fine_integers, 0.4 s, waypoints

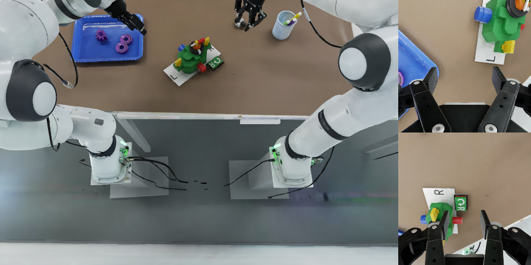R 447 -165 192, -15 22 -96, -74 -67 -4, 49. L 410 252 191, 0 -42 -91, -60 -73 34, 74. Camera -281 14 1001, 31 -1 -95, 1 -100 1
44734,-16451,19169,-27289,11928,3454,4922,41009,25242,19104,25807,-8571,1913,7441

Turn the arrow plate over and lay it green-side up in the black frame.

44641,-16637,19282,-27362,11976,3405,4982,41001,25233,19120,25800,-8576,1926,7402
